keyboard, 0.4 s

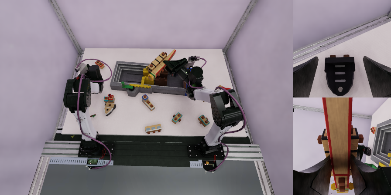R 98 691 600, -62 -13 78, 2 98 17, 31. L -453 861 626, -86 19 47, 48 -1 88, 86. Camera 935, -1 88 48, 100 2 0

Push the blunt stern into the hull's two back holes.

R> x31 L> a1 f24 w1 x1
